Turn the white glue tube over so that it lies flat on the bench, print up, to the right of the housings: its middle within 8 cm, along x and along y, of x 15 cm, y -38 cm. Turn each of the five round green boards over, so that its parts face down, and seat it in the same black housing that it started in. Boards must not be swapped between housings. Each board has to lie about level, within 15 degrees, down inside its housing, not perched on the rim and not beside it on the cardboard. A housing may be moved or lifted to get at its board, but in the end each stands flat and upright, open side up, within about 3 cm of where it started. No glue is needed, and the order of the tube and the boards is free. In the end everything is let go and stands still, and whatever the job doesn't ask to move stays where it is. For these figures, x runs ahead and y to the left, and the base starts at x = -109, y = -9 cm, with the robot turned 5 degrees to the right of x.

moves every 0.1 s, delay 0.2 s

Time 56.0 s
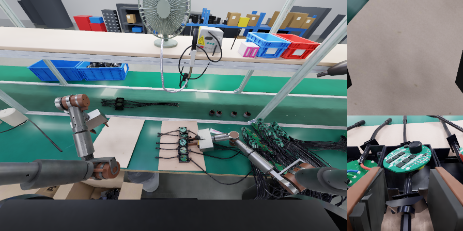C547 R530668347406535501503506600026e634633278 L387648358500597526579484559072e415630290 E500549

R499491501486506496500
R498492501477510495500
R498492501469515494500
R498492501464519493500
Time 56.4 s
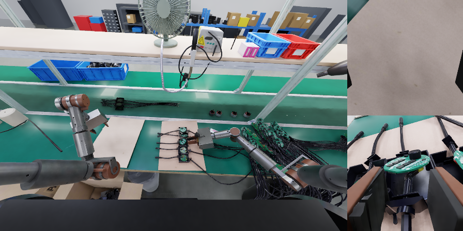C547 R529664347409543501517534593026e637630282 L387648358500597526579484559072e415630290 E500549

R497493501461522493500
R498496501462521496500e494501503
R499498501463521500500e491505497
R499499501462524501500
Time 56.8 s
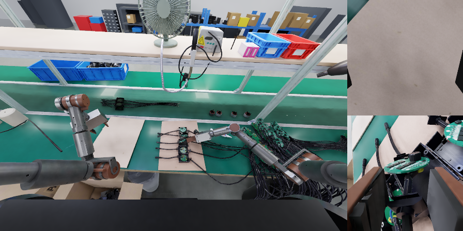C547 R529661347414552501545575548026e638628285 L387648358500597526579484559072e415630290 E500549

R500500500460524500500
R500501500459524501500
R500500500459524503500
R500501499458523506500e489510487
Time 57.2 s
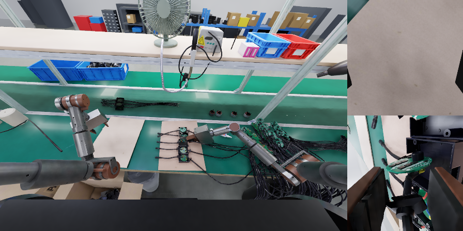C547 R528661348414551501549584476026e636630284 L387648358500597526579484559072e415630290 E500549

R500502499458522509500e486513483
R499502499459520510500
R500503498460517510500
R500502499463514509500
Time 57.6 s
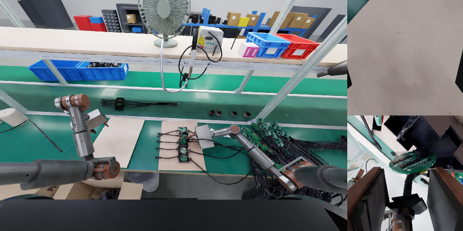C547 R528662348409542501526556421026e632633280 L387648358500597526579484559072e415630290 E500549

R500501499466512507500
R500501499470511503500
R500501499474509500500
R500501500477508498500
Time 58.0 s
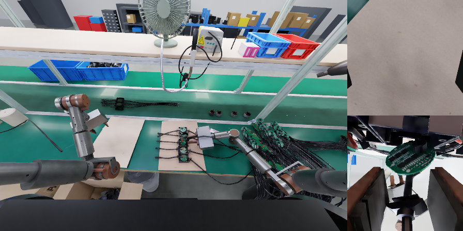C547 R528663347405531500500499400026e629635277 L387648358500597526579484559072e415630290 E500549

R499501500479507497500e498501500
R500501500489503499500e496501499
R500500501
hold
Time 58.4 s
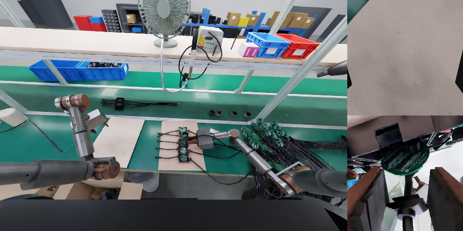C547 R528664347406534500490472405026e629635276 L387648358500597526579484559072e415630290 E500549

hold
hold
R501502500500500496500
R503504500500500493500
R504504500500500493500
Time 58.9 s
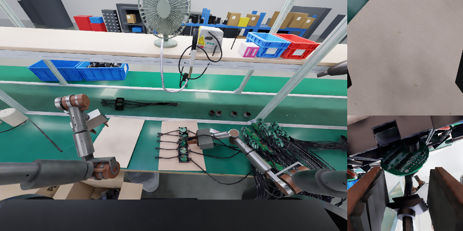C547 R528664347406535500489471405026e629635277 L387648358500597526579484559072e415630290 E500549

R503505500500500493500
R502505500501500493500
R502504500501500493500
R502504500502499493500
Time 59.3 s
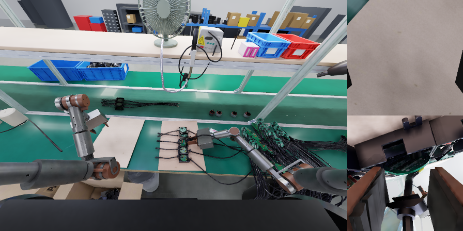C547 R530666347410545500486472405026e632634279 L387648358500597526579484559072e415630290 E500549

R502504501504498494500
R502503501505496494500
R502503500506496494500
R501502501516490498500
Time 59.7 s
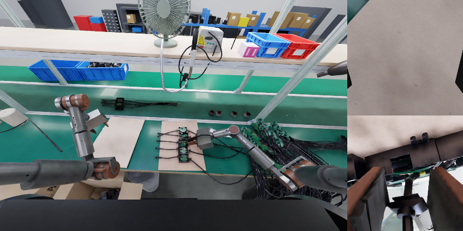C547 R530668347416555500486479403026e634632281 L387648358500597526579484559072e415630290 E500549

R500502500525483500500
R501501501529480498500
R501501501532477495500
R501500501532475492500
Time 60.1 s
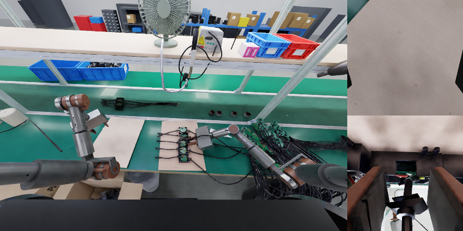C547 R531669347418557500505508400026e634631283 L387648358500597526579484559072e415630290 E500549

R500498501533474490500e499493514
R500497503533472492500e498494512
R500497502532471494500
R500498502531472496500
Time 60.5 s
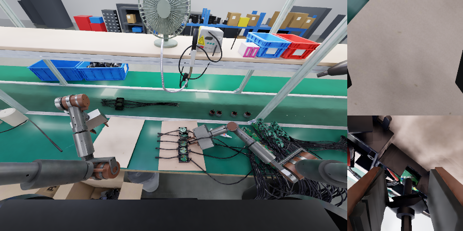C547 R531669347425566500546552428026e636628288 L387648358500597526579484559072e415630290 E500549

R500498501530472497500
R500498500530473498500
R501499500531474499500
R502500499530474498500
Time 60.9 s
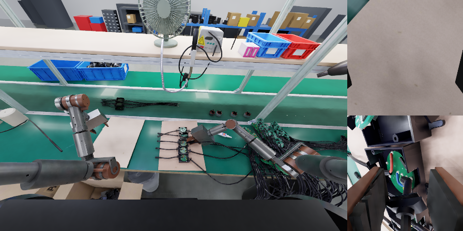C547 R531668348429570502570571494026e638625292 L387648358500597526579484559072e415630290 E500549

R501500498529474497500
R502500499532476503500e510503486
R503502499533477508500e513509474
R504506496530482510500
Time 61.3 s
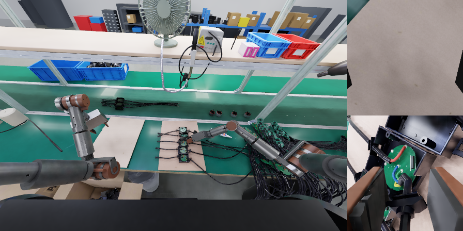C547 R531667348428569507563561549026e641624291 L387648358500597526579484559072e415630290 E500549

R504506497529485512500
R504507496527488511500
R503506496525490511500
R502505496521492509500
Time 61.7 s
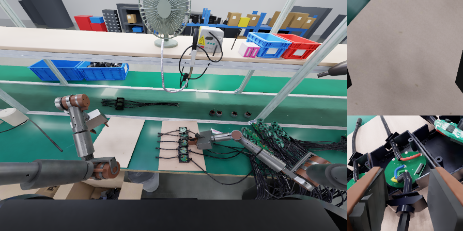C547 R532668347415550515535532588026e645628279 L387648358500597526579484559072e415630290 E500549

R501505498517496507500
R500503499513497505500
R500502499508498503500
R500501500504499501500
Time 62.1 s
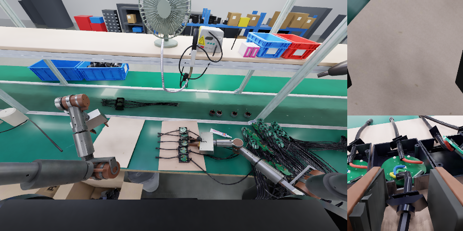C547 R533670346408533519522505597026e640634268 L387648358500597526579484559072e415630290 E500549

hold
Re497502496
Re497502496
hold
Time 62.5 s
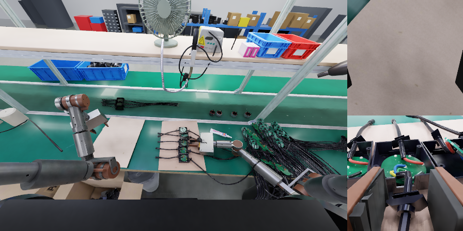C547 R533670347407531519520500598026e638635266 L387648358500597526579484559072e415630290 E500549

hold
hold
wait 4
R500500500500500500514
R500500500500500500507
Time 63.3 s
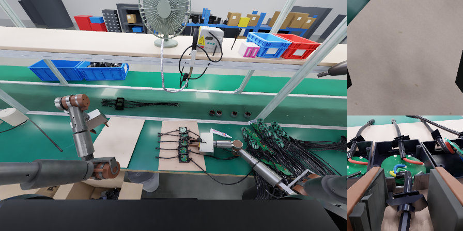C547 R533670347407531519520500598026e638636266 L387648358500597526579484559072e415630290 E500549

hold
hold
hold
hold
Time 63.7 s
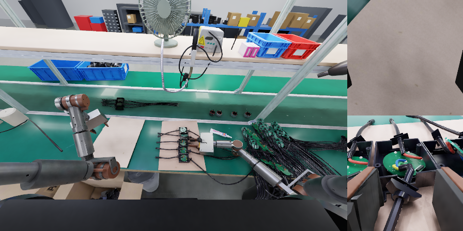C547 R533670347407531519520500598033e638636266 L387648358500597526579484559072e415630290 E500549

hold
R501494499
R501488498
R503486499
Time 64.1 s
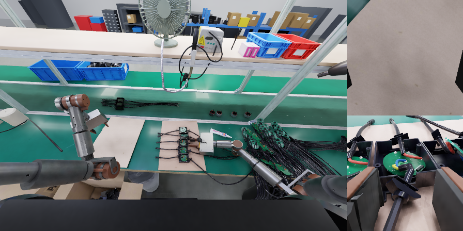C547 R533670346407530519520501598033e639635266 L387648358500597526579484559072e415630290 E500549

R504486499500499498500
R507488502500499497500
R510490506500499497500
R514494515499497496500
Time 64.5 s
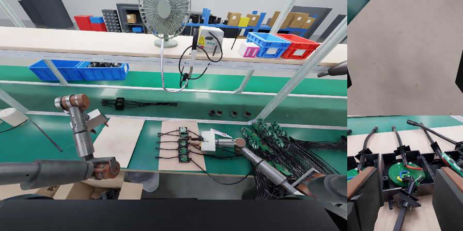C547 R534665346407532519520501598033e642633267 L387648358500597526579484559072e415630290 E500549

R519495525499497495500
R513497524500498496500
R506499519
R500504512500499499500
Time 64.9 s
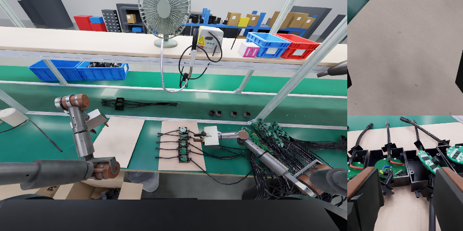C547 R540662353409538515517501599033e645630275 L387648358500597526579484559072e415630290 E500549

R496508508
R494509505
R492510502
R495505501
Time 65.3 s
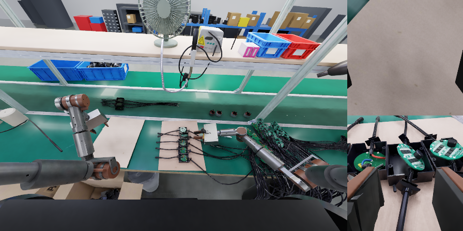C547 R541664358409539514516501599033e643629280 L387648358500597526579484559072e415630290 E500549

hold
hold
hold
hold
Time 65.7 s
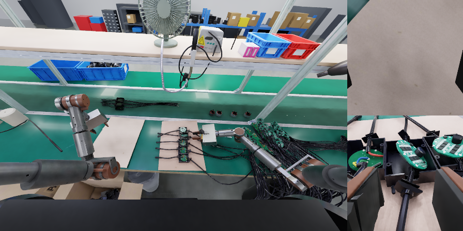C547 R539666358409539514515501599033e640630280 L387648358500597526579484559072e415630290 E500549

R497501501501500502500
R494503503501500505500
R492504503500501507500
R491505503500501507500
R492506501500500504500
R494506500
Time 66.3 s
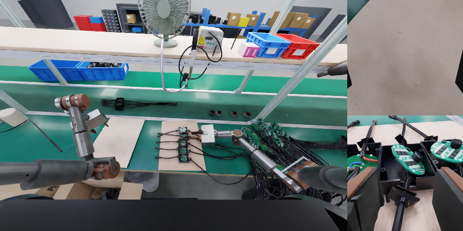C547 R536668359406532515516500599033e636632279 L387648358500597526579484559072e415630290 E500549

R496505500
R497504500
R499502500500500500494
R500500500500500500494
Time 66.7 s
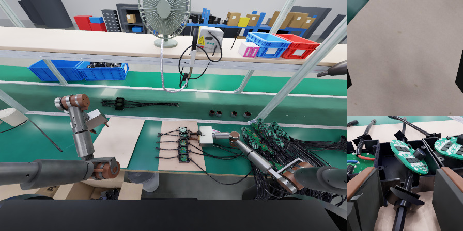C547 R534671360406530515516501599033e632634279 L387648358500597526579484559072e415630290 E500549

R500500500500500500488
R500500500500500500488
R500500500500500500488
R500500500500500500494
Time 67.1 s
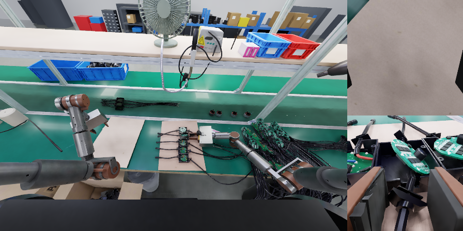C547 R534671360406530515516500599026e632634279 L387648358500597526579484559072e415630290 E500549

R500500500500500500494
R500500500500500500494
R500500500500500500504
hold
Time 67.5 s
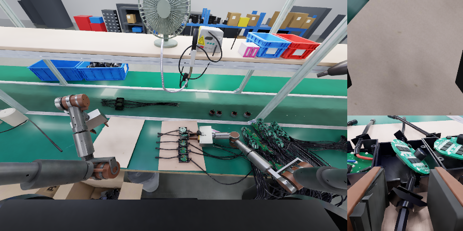C547 R534671360406530515516500599026e632634279 L387648358500597526579484559072e415630290 E500549

hold
R498493500497500497500
R496487500495501494500
R496487499492501495500
R497488500488502496500
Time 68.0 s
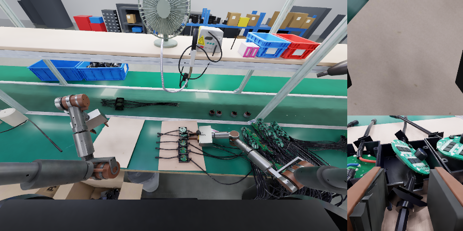C547 R533669359407533514516504599026e633633280 L387648358500597526579484559072e415630290 E500549

R497489502484505497500
R497489502480506498500
R497490501473509497500
R497490503468513496500
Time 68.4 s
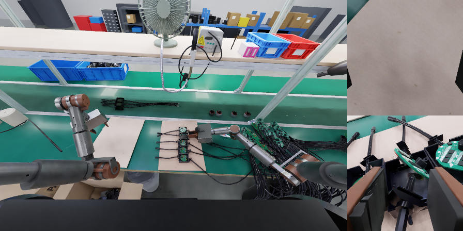C547 R532664360410541511523526594026e637629286 L387648358500597526579484559072e415630290 E500549

R497492503468514497500e497493514
R497494503469515497500e495496510
R498496503469516499500
R498497503470516501500
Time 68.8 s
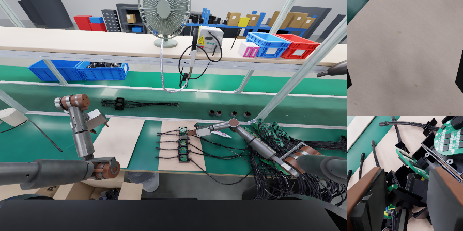C547 R531661360414550506542565563026e638625292 L387648358500597526579484559072e415630290 E500549

R499499502469517501500
R499499501468517501500
R499500501469517501500
R499500502469518501500
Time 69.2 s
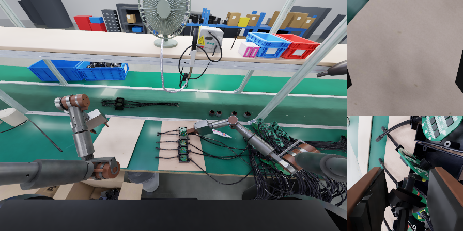C547 R530660361414552503552585504026e636624295 L387648358500597526579484559072e415630290 E500549

R500500501469517503500e493505497
R501501501470516505500e491508494
R500502501471516506500
R500503500472515506500
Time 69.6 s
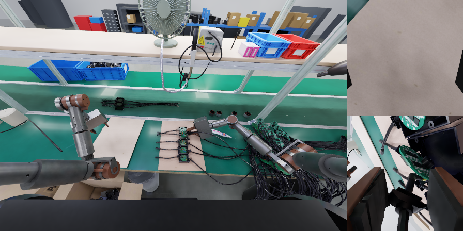C547 R530660362413549501542576451026e634625295 L387648358500597526579484559072e415630290 E500549

R500504499473513506500
R500505499474512507500
R500503500486506504500
hold
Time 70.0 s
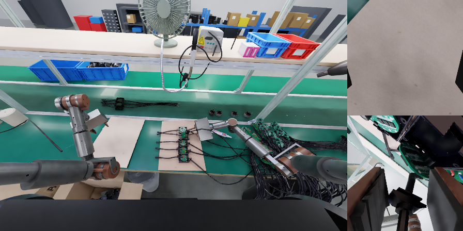C547 R530662362408540501521550416026e632627293 L387648358500597526579484559072e415630290 E500549

hold
hold
hold
hold
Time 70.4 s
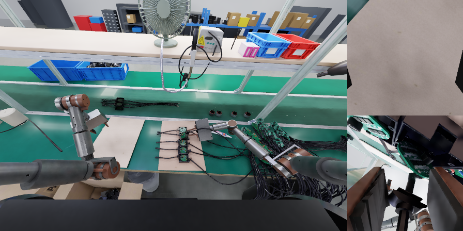C547 R530663362408540501520548414026e631627292 L387648358500597526579484559072e415630290 E500549

hold
R502502500500500497500
R503505500500500494500
R503504500500500493500
R503504500500500493500
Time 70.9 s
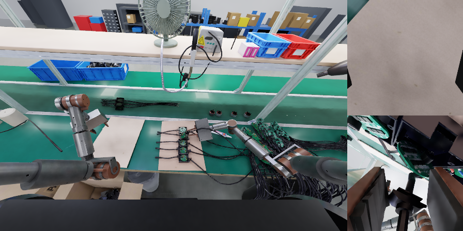C547 R530663362409542501521547414026e631627293 L387648358500597526579484559072e415630290 E500549

R502505500501500493500
R502505500501500492500
R502504500502498492500
R502504501504497492500
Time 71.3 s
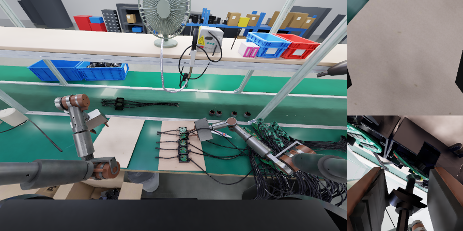C547 R531666362416554501527544415026e633624295 L387648358500597526579484559072e415630290 E500549

R501504501505497491500
R501504500506496491500
R500501501513489493500
R499499501520482495500
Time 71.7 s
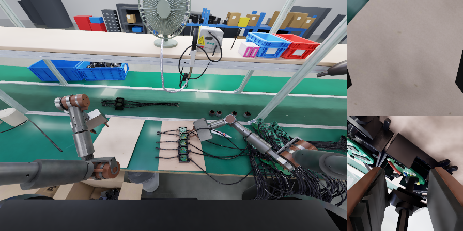C547 R532668362422563501536546419026e634622299 L387648358500597526579484559072e415630290 E500549

R499498501524478496500
R500498500527475495500
R500498499527476496500
R501498499527477498500e502502497
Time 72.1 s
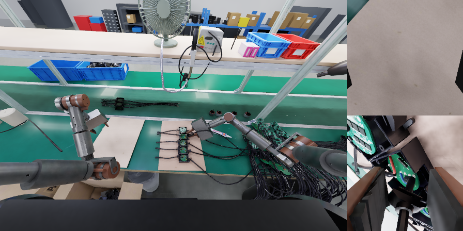C547 R532668362428569501560564452026e634619302 L387648358500597526579484559072e415630290 E500549

R502499499527477499500e503503494
R501500498526477499500
R501500498526477498500
R501500498527478498500
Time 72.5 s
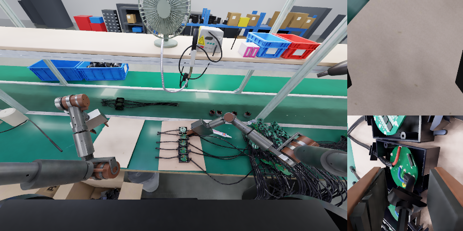C547 R532667361429570505570571508026e636619301 L387648358500597526579484559072e415630290 E500549

R503501498528480502500
R504503497529480506500
R505506495531482509500
R505507495532484512500e503524459
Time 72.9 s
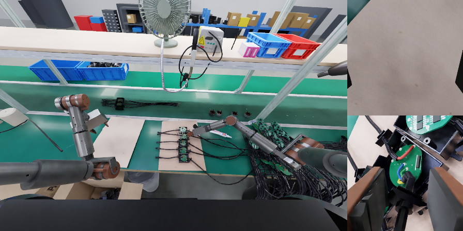C547 R532667361425566511557555561026e640620297 L387648358500597526579484559072e415630290 E500549

R505508495527488511500e494525460
R503507496524492510500
R502506497521494508500
R502505497518495507500
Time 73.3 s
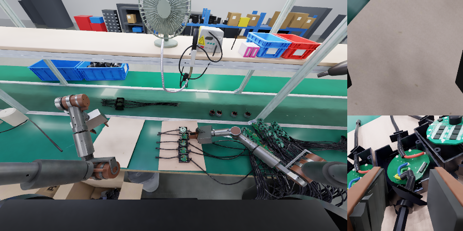C547 R534668360413545519532524591026e641628283 L387648358500597526579484559072e415630290 E500549

R501503498513497505500
R500503499508499503500
R500501500504499501500
hold
